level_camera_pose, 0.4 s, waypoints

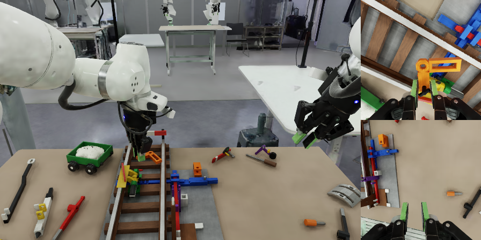R 288 316 547, -39 89 22, 91 40 -1, 21. L -134 462 712, 0 100 1, 58 1 -81, 19. Camera 557, 0 43 90, 100 1 0
R572579387461589522591540499021 L466616428500600501558501419019

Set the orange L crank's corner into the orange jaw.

R572579387461589522591540499020 L501620420499600500566501425000
